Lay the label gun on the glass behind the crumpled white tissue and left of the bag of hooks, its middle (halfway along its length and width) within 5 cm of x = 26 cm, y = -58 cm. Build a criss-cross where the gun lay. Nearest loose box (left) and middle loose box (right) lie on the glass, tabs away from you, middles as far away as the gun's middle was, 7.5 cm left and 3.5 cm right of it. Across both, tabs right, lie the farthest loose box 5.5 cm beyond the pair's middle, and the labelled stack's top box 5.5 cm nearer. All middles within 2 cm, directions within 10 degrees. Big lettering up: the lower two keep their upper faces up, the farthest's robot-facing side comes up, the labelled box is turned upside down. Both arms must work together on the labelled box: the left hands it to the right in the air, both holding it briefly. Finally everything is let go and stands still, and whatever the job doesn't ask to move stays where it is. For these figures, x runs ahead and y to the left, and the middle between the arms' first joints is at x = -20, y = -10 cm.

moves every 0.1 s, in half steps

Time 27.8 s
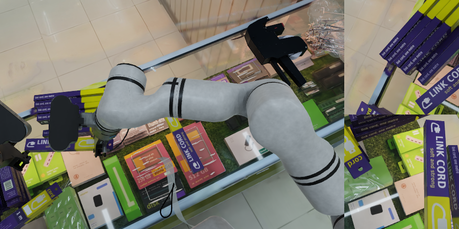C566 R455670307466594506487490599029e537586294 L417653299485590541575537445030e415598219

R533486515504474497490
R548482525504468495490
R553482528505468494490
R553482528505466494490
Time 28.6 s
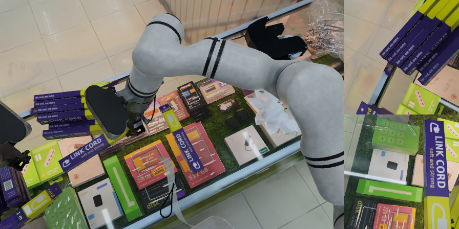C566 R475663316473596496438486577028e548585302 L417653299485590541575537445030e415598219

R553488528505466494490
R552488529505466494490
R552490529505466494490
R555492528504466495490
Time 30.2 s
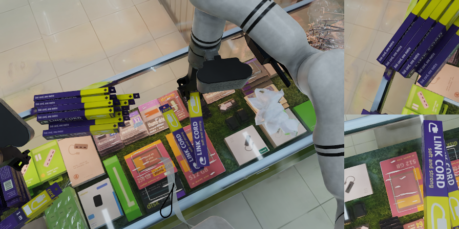C566 R517660336496600494403495476028e557587308 L417654300486589542566540437030e415599218

R544504523504476495490 L503520517501532512500
R540504519503478495490 L503522517501534512500
R535504519503480495490 L503522517501536512500
R530504516504484495490 L503522517500536513500
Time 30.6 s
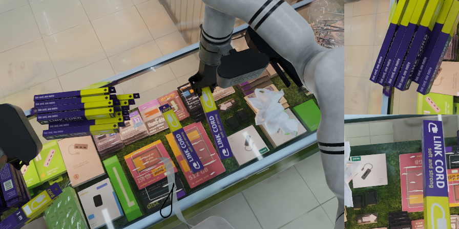C566 R523660340500600496408499460028e560588308 L417658304489588546543546423030e414603218

R527504513504486497490 L503520517501532512500
R517502510501492498490 L504514511501518507500
R508502506 L501512507500514504500
R504502502 L502512510501520507500
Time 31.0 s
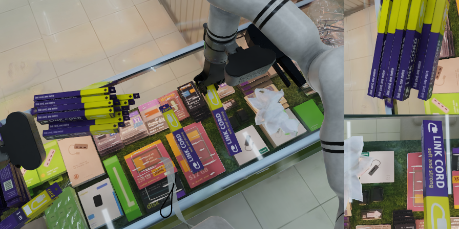C566 R526661341501600497410500456028e562587309 L418661306491587548527549417030e413606218

L500512509500518504500
L501510507500514504500
L502508510500514504500
L502510510501516507500
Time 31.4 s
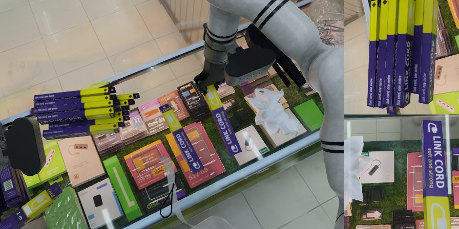C566 R526661341501600497410500456028e561587309 L418662307493587549516549415030e413607218

L501508507500512504500
L501506503499506502500
hold
hold
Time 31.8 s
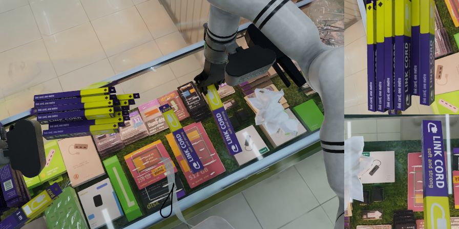C566 R526661341501600497410500456028e562587309 L418663308494587550511550414030e413609219

hold
L500518509
L500534520
R498520504 L500540522
R497542507 L500540522
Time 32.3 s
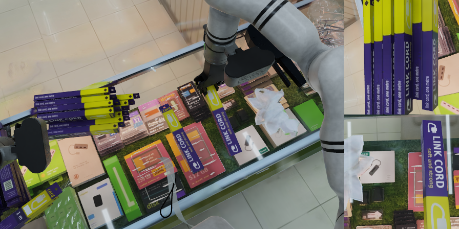C566 R526662342502600497410500456028e562588309 L417668311493587549510550414030e413611221

R496552509 L500536520
R496552509 L501534516501502498500
R496546509 L499530515
R496544509 L498528513
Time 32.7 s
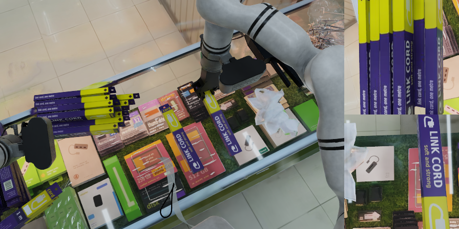C566 R525673344502600497410500456024e562592311 L417675315494586550510550414030e414616223

R497538505500498500477 L498524513
R496536503500498500477 L499522511
R496530503502500501477 L499514506
R499528502 L501506503
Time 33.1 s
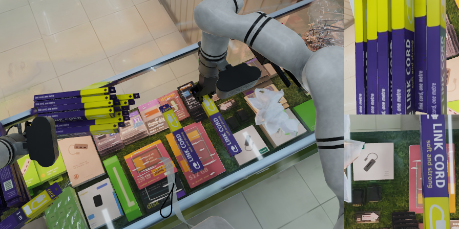C566 R525680344502600497410500455024e563595313 L417678317495586550510550414030e414618224

R499516502500500500521 L500500496500500500471
R501506503500500500521 L501496489500500500471
R497500501500500500517 L501492483500500500483
L501490479500500500485
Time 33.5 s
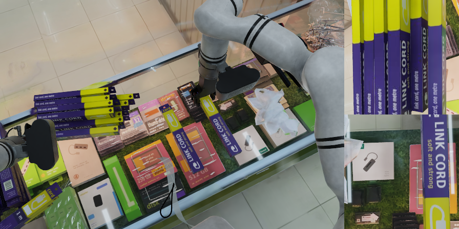C566 R525681344502600497410500456043e563596313 L418678316495586550510550414016e414618223

R497482496 L500480478500500500485
R495466491 L499470479499498502485
R492452489 L499458479
R491446487 L503452479
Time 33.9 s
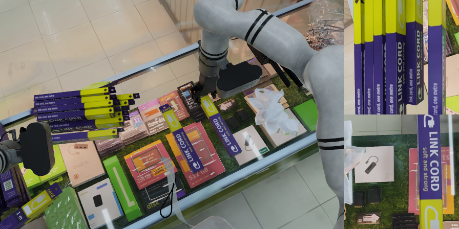C566 R525675342503600497410501456043e562593312 L418672311494587549510550414015e413614220

R492454489 L501458483
R493462492 L500466487
R493480497 L499482493
R494492499 L499492497
